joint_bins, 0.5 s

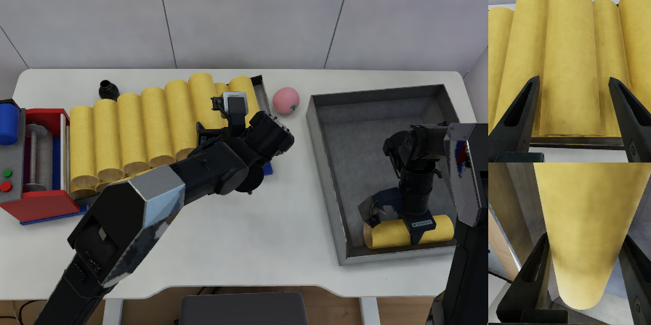R joints 0 130 -70 52 -10 -94, 261 -361 37, -32 -18 -93, 94 9 -34, 53. L joints -48 137 -107 26 53 -34, 437 40 177, 82 29 -49, 18 -95 -26, 62. Camera -7 3 863, 47 -2 -88, -2 -100 1

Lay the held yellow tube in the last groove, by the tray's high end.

129 113 107 164 132 134 111 108 127 108 147 143 112 206
